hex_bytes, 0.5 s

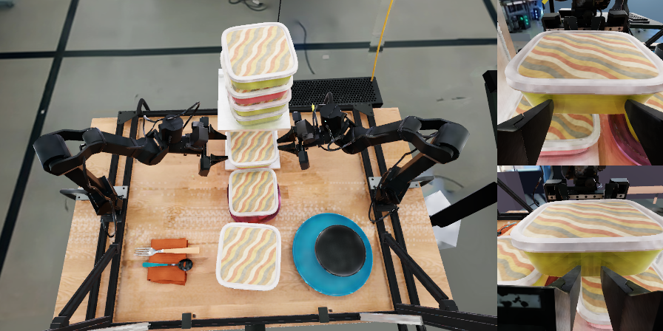R 97 823 416, -95 29 -7, -6 5 100, 17. L -70 820 404, 96 28 7, 8 -1 -100, 65. Camera 968, 0 92 38, 100 0 0

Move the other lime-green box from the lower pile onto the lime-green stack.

80F67F7FE7D97F07F7CAA7EC9697F47DE7EF8252DC
